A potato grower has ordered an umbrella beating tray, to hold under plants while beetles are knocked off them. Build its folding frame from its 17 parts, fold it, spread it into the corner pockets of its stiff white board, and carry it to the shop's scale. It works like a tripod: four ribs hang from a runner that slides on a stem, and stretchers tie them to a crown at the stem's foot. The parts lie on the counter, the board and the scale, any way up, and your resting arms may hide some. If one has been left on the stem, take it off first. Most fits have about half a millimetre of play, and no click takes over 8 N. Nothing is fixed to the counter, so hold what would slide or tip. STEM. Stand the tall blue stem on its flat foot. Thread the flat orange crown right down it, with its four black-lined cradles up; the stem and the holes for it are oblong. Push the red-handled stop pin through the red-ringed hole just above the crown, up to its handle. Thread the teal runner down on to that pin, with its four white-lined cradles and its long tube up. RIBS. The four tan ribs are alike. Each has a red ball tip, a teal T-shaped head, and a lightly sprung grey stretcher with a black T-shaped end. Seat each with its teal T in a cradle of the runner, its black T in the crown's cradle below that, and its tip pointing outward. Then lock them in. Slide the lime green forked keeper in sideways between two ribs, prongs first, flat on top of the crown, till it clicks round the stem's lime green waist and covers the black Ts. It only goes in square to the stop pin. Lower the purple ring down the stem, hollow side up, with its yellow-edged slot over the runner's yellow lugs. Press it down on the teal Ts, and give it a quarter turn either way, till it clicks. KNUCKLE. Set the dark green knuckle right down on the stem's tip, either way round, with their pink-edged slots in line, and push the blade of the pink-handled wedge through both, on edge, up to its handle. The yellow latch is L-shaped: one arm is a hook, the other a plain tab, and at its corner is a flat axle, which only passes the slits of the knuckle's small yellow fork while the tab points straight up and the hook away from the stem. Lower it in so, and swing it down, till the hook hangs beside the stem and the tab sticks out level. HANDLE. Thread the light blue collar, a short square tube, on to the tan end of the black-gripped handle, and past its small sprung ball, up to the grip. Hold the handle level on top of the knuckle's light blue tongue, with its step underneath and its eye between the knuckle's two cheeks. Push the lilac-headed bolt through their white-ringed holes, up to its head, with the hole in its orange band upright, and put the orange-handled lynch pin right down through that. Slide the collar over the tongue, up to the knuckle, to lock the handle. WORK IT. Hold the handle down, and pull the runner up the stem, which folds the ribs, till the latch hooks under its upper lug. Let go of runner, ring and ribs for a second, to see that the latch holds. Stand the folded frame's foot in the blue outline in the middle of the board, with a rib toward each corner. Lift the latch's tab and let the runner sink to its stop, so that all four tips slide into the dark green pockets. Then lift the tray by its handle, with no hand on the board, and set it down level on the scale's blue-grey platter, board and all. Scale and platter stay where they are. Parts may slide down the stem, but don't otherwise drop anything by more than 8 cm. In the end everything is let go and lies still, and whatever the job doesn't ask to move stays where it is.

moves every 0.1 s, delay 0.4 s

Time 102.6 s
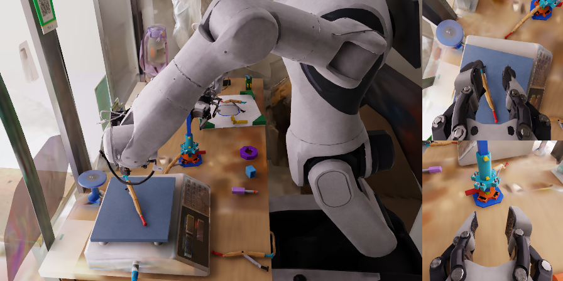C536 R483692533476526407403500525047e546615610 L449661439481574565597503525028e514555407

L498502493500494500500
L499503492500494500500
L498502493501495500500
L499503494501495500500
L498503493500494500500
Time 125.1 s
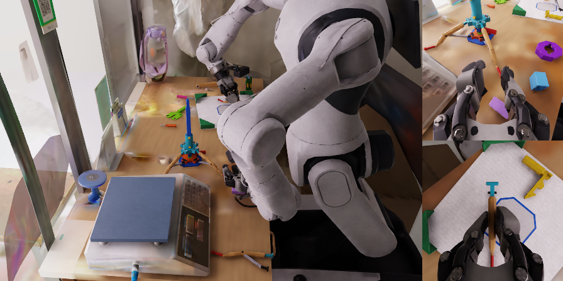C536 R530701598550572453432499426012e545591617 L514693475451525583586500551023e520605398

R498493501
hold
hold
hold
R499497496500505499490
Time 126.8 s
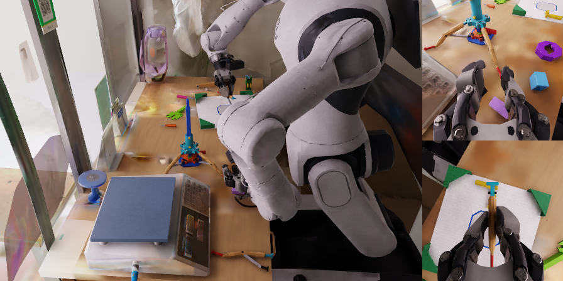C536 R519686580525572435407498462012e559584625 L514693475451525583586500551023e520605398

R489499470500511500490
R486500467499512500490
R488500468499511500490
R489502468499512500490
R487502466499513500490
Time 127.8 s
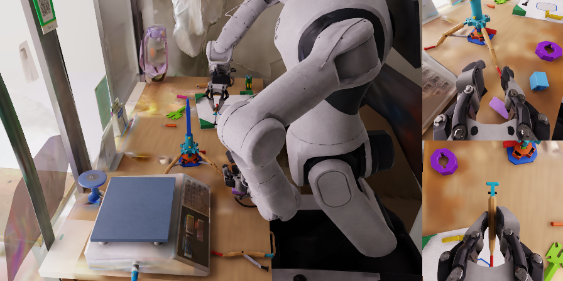C536 R504686550492571430400497508012e558586624 L514693475451525583586500551023e520605398

R489508470499514500490
R494507474500510500490e491515493
R497508478499509499490e493516494
R494508481499511499490
R497508482499509499490
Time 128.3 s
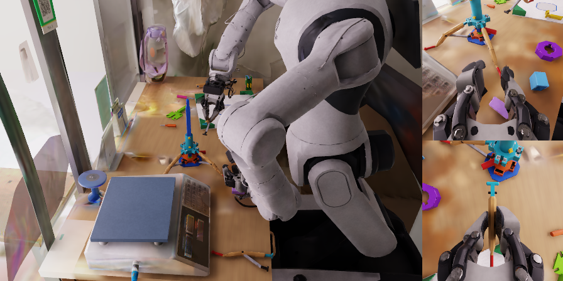C536 R496689535475570433405496532012e551589621 L514693475451525583586500551023e520605398

R498506485499507499490
R499506489499506499490
R499506491500506499490
R499506493500506499490
R500505493499505500490
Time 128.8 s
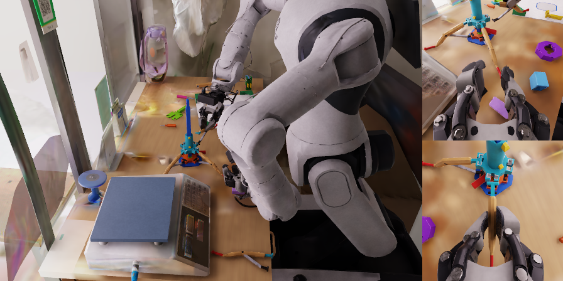C536 R493692526463569438413496549012e546596617 L514693475451525583586500551023e520605398

R500505494499504500490
R500504494500504499490
R498504494500504500490
R499503495499503500490
R501502497
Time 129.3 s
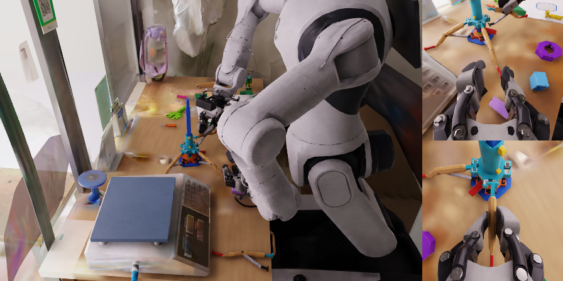C536 R491695523457569442418497557012e543599614 L514693475451525583586500551023e520605398

hold
hold
hold
R500501500502500499506
R500502500503500498500
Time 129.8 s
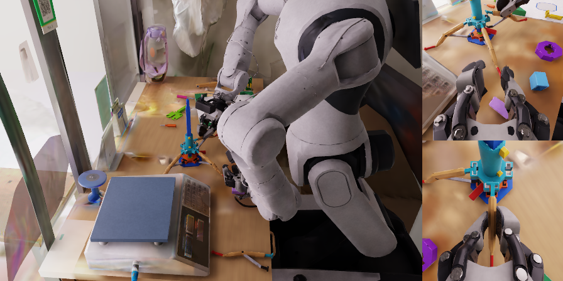C536 R491696521454569444421497561012e542601613 L514693475451525583586500551023e520605398

R499501500
R499502500
R499503501
R500503500
R502502499
R502501499
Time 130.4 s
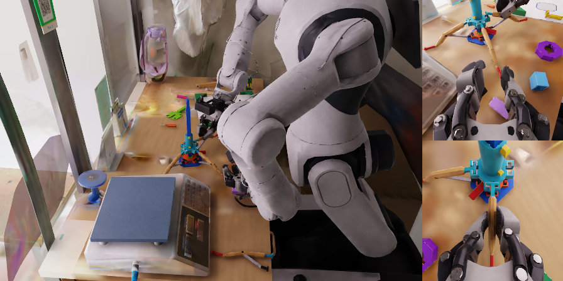C536 R491697521455571445421497561012e541601612 L514693475451525583586500551023e520605398

R503501499
R503501498
R503501498
R504501498
R503502499
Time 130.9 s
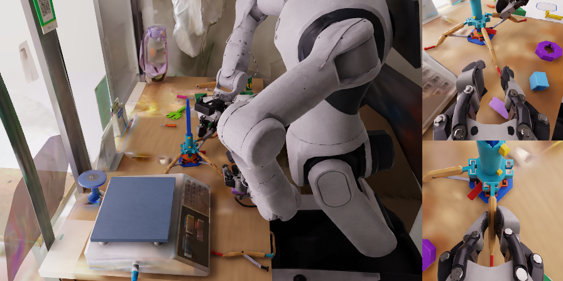C536 R491698521455571446421497561012e541601612 L514693475451525583586500551023e520605398

R502503499
R501503501
R500502501
R500502502
R500502502
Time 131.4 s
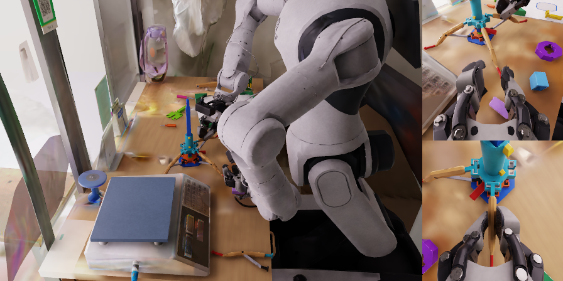C536 R491698520455571446421497561012e541602612 L514693475451525583586500551023e520605398

R499501502
R499501502
R500501502
hold
hold
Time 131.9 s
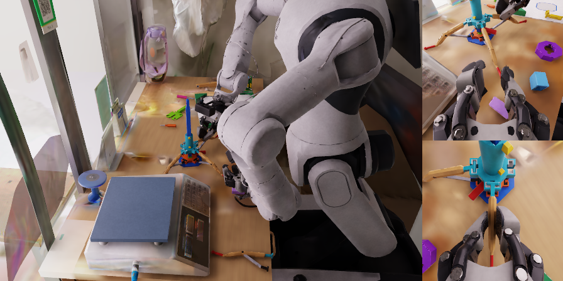C536 R491698520455571445421497561012e541602612 L514693475451525583586500551023e520605398

hold
hold
R500501501499498500490
R500501501498497501490
R499502501
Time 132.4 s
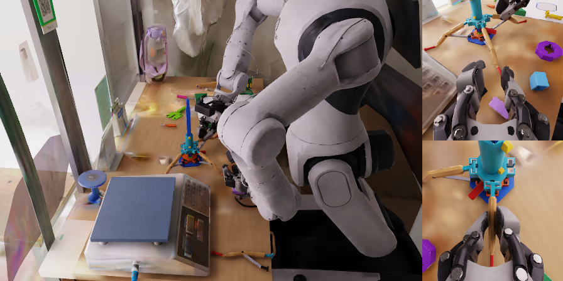C536 R491698521455571445421497561012e541602612 L514693475451525583586500551023e520605398

R501502500
R501502499
R501502499
R501503499
R500503499
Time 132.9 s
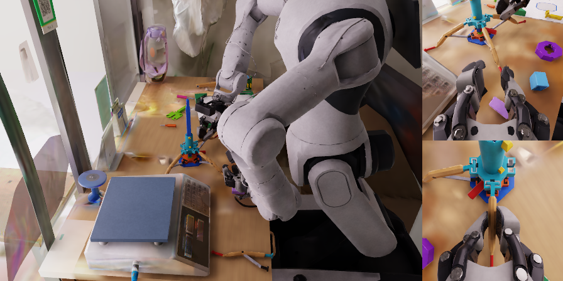C536 R491699521456570443420498560012e541602612 L514693475451525583586500551023e520605398

R500503500
R501502500
hold
hold
hold
hold
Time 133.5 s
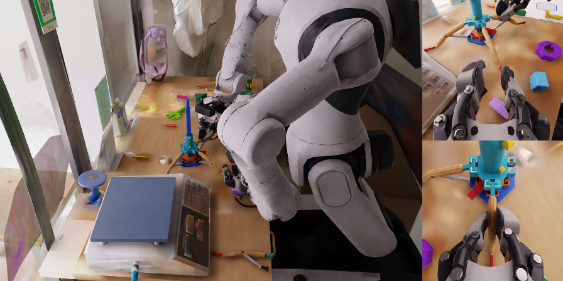C536 R491699521456570443420497559012e541602612 L514693475451525583586500551023e520605398

hold
R500501500500500499514
hold
R500500499500500500496
R501499498500500500489
R500499499500500500493
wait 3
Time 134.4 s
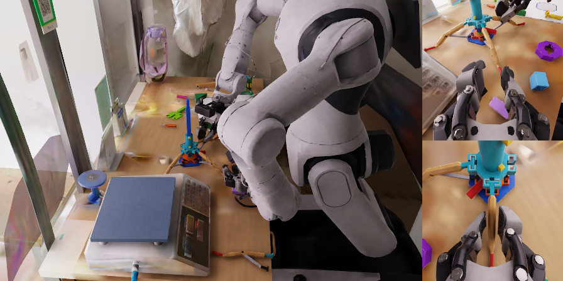C536 R491700521456570443420498559016e541602612 L514693475451525583586500551023e520605398

R500500500500500500507
R500500500500500500507
R500500500500500500505
hold
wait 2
R503494504
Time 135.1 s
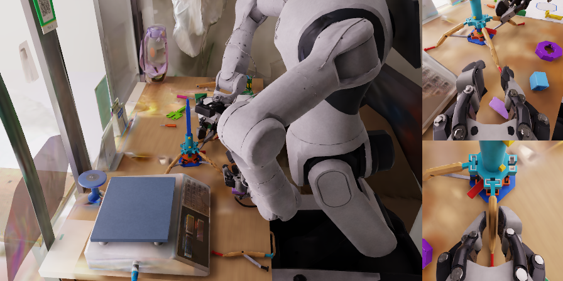C536 R491700521456570443420498559018e541602612 L514693475451525583586500551023e520605398

R506489508
R511482516
R515477520
R509485513
R503495504
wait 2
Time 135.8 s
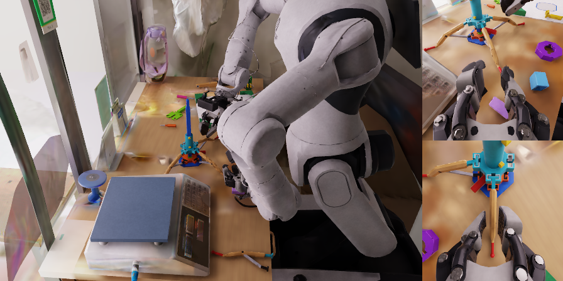C536 R494694525457570443419498559019e545599616 L514693475451525583586500551023e520605398

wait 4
R501497495497503498500 L501500494497504501500
R503493490494506495500 L501501489494508502500
R505488483490508492505 L499501482491512503500
R505485479489510491505 L499501478490515504500
R506484477489511490500 L498501477489516505500
R507484475488510490500 L498501477489516505500
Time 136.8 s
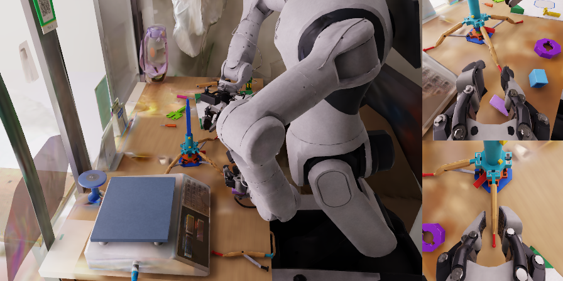C536 R496691526456570443421501562019e549597618 L515694473454527584588502547023e519603398

R507483475488510490500 L498501477489516505500
R507483475489510489500 L498501476489516505500
R508482473490510488500 L498501476489516505500
R508482473490509488500e499513495 L498501476488516505500
R509480471490509487500e498514494 L499501476488516505505
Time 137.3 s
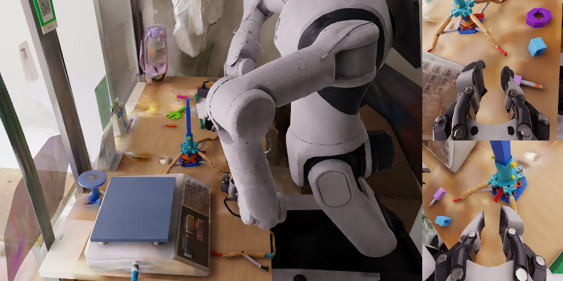C536 R499684516457566438437527572024e549600618 L515694463475540588597515520023e514591401

R509480471490509486500 L498501476489516505505
R509478468491507487500 L498501477490516504500
R509479469493507487500 L498501478490515504500
R506484477495504491500 L498501485493510503500e497490508
R506484477496503492500 L498501487494508503500e498491506
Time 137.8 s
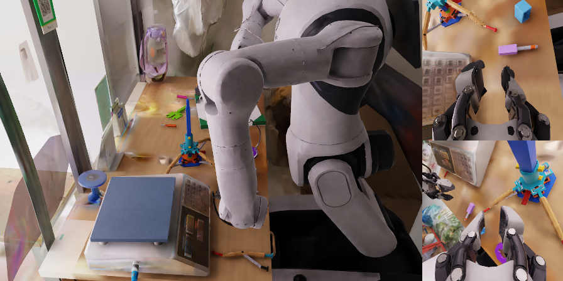C536 R503675503460564434460552575024e548604615 L516695450497556583596524488026e509581408

R507482474497504489500 L498501485493510503500
R509479470496503489500 L498500484493511503500
R508479471498502491500e485514478 L498500484493510503500
R508479470500501491500 L499501484492510503500
R508477468500501491500 L499501484493511504500
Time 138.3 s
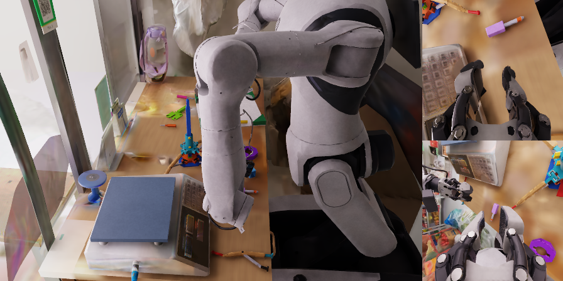C536 R507667490467566432481565573024e542609609 L516696441510567573590525464028e507575414

R503485480500500495500 L500500491496507502500
R500494492e490490494 L500500487494509502500
Re492485501 L499501480491514504500
R498500501 L498500476489516505500
L500500476489516504500
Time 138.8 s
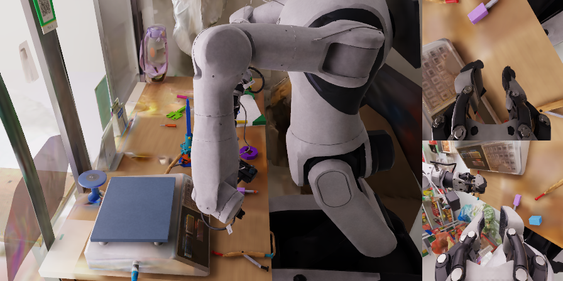C536 R511657476477570433494568573024e534614599 L516696434519576562580525446028e505572421

L500500477489516504500
Re492484500 L500501476489516504500
Re491481500 L500500476489516504500
R498500501 L500500476489516504500
L501500479490514503500
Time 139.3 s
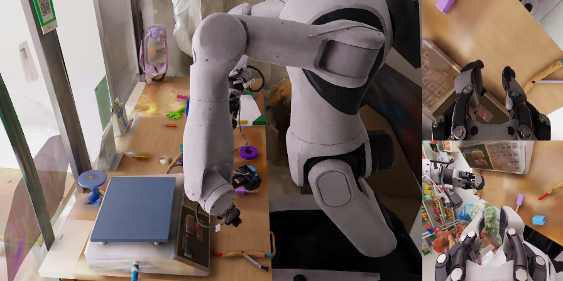C536 R511656476477570433494568573024e531611597 L516697423527587543562519424028e504570431

L502501482492512503500
Re493482500 L502501485493510502500
Re492480499 L502500491496505501500
R498501502 L501500494497504501500
L501500492496505501500
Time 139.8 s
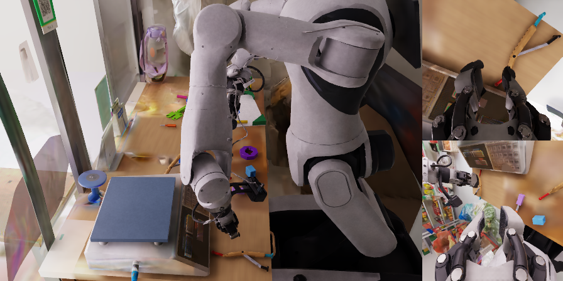C536 R511656475477570433494568573024e529608597 L515697411528594518538507408028e504571444

L501500493496506501500e501497501
Re495486499 L501500493497505501500e500495498
Re494485499 L499500496498503501500
L500500495498504501500
L500500494497504501500
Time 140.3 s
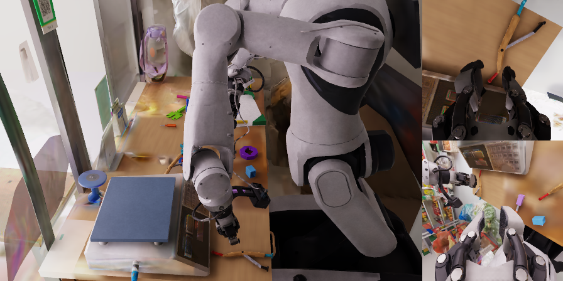C536 R511656475477570433494568573024e528604597 L515697406527596507527500404028e505572450

L502500496
L501500499e500497497
Le500496496
hold
hold
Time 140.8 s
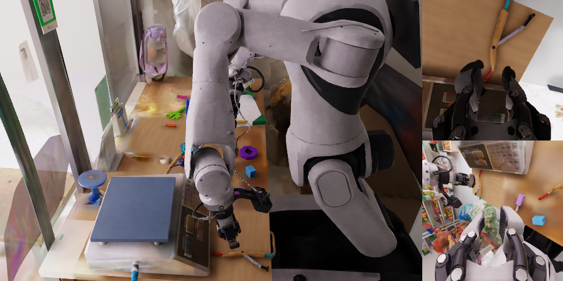C536 R511656476477570433494568573024e526601597 L515697404525597501520496402028e505572450

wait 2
L501510500
L502518501
L504519501
L502512501
L501510500
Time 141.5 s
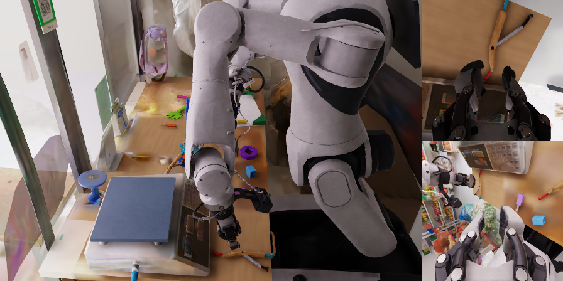C536 R511656476477570433494568573024e526600597 L515698403525597501520495402028e505572450

L501510500e498504491
L502510500e498503490
L501508501
L501507501
L501507500
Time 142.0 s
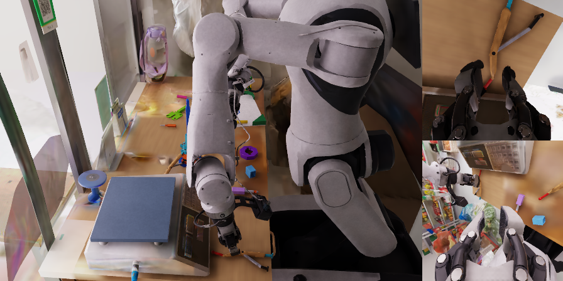C536 R511656475477570433494568573024e526600597 L516705403525597500520495402028e504577448

L501507500
L501507500
L501505500500500500473
L500502500500500500473
L500501500500500500485
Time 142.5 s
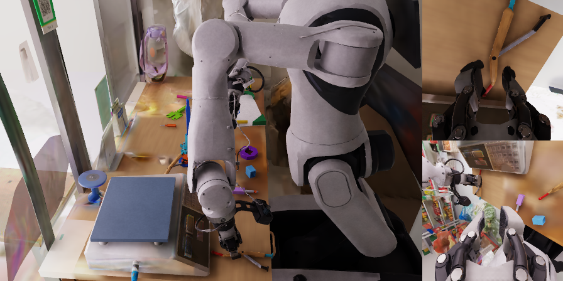C536 R511656475477570433494568573024e526600597 L516708403525597501520495402028e504579446

L500500500500500500491
L500500500500500500491
L500500500500500500491
hold
hold
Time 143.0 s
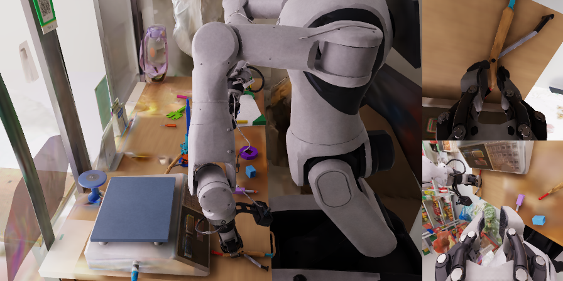C536 R511656475477570433494568573024e526600597 L517710403525597501520495402011e504579445

hold
hold
L500495500
L500489500
L499477500
L498468500
L497478499
L498492499
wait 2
L497493511505501500491
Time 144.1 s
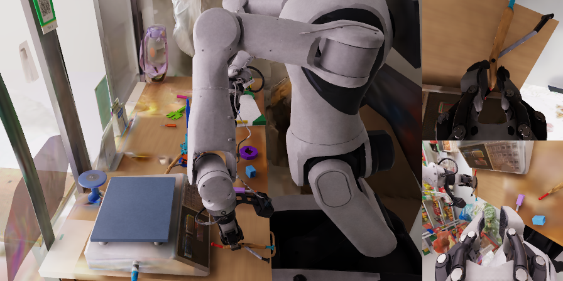C536 R511656475477570433494568573024e526600597 L516701404525597501520496402011e504573447

L493488523509501501491
L488485529511501502491
L489484531512502502491
L489484529512501502491
L490484530512501501491e503479485
L489484531512501501491e503479482
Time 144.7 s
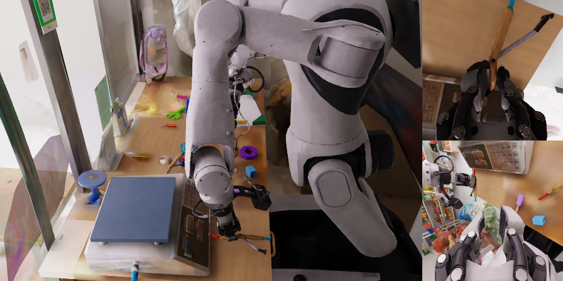C536 R511656475477570433494568573024e526600597 L514697410524597509519504402011e505568447

L487484532513501502491
L487484531513501502491
L487484531512501502491
L487484531512501503491e505484478
L488484531512501502491e505485473
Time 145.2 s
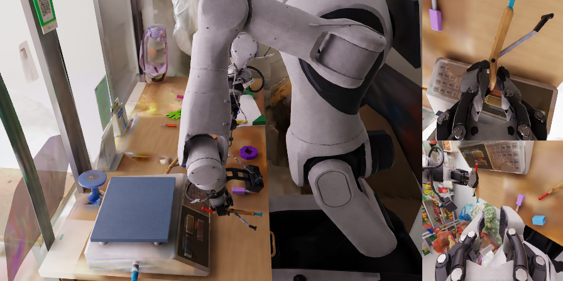C536 R511656475477570433494568573024e526600597 L509689426523593529516526405011e506559442

L486483533513501502491
L487484531513502502491
L487484530512501502491e504494477
L488484530512501502491e505495473
L487484530512501503491
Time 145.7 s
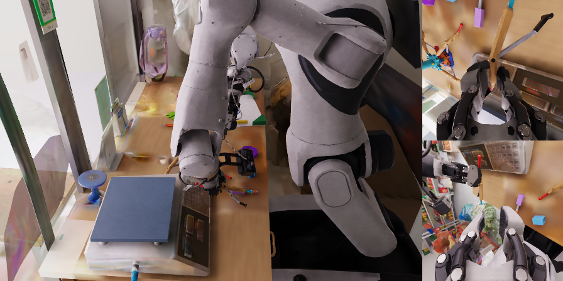C536 R511656475477570433494568573024e526600597 L504681441522585548513546412011e508552434

L492490519508500502491
L494492515506500501491e503501483
L494492515506501500491e504502480
L492491516506500501491
L494494512505500501491
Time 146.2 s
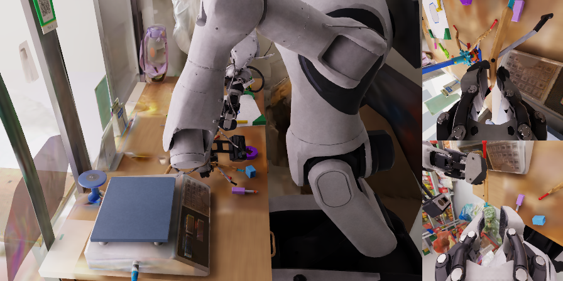C536 R511656475477570433494568573024e526600597 L499673456521574564509563423011e510550425

L497495509504500501491
L497496507503500501491e503503485
L497497507503500500491e503504483
L495496508503499500491
L497497506503500501491
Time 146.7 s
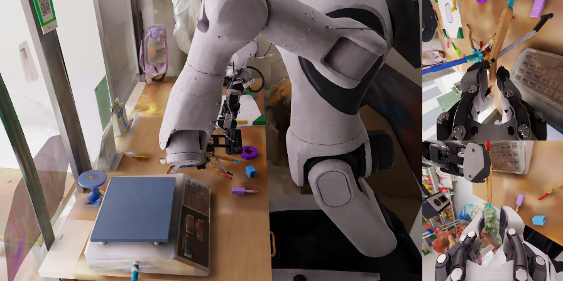C536 R511656475477570433494568573024e526600597 L497670463521568570507570429011e511551419

L498497506
L498498504
L498499502e502503490
Le502503490
L498499501
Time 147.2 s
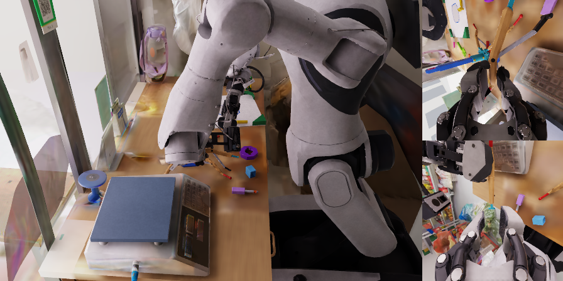C536 R511656475477570433494568573024e526600597 L496668466521565573507573432011e512552415

hold
hold
hold
hold
R499506493
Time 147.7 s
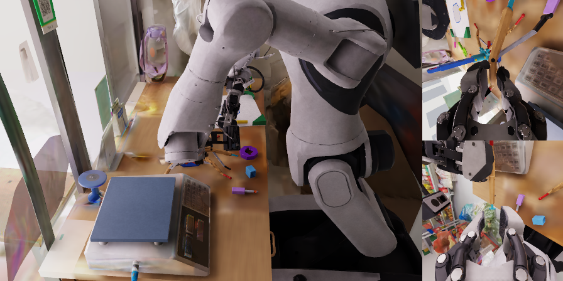C536 R511656475477570433494568573024e526600596 L495668466521565573506574433011e512552413

R497512487
R497518484
R496519484
R497517486500501499500
R499511491
R500509492
R499508492e495499491
R498508493e495498491
